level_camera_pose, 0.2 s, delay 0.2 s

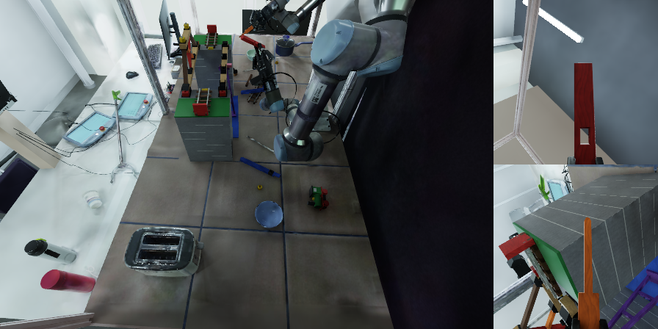R 29 625 1501, -73 39 -55, 61 75 -27, 20. L 61 528 1069, -34 -70 63, 69 -64 -34, 20. Camera 1019, 1 82 57, 100 -1 0
R507656625427539445561575473020 L515632517466430563569436466020

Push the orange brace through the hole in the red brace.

R508655624427538444561574470000 L515632517466430563569436466000
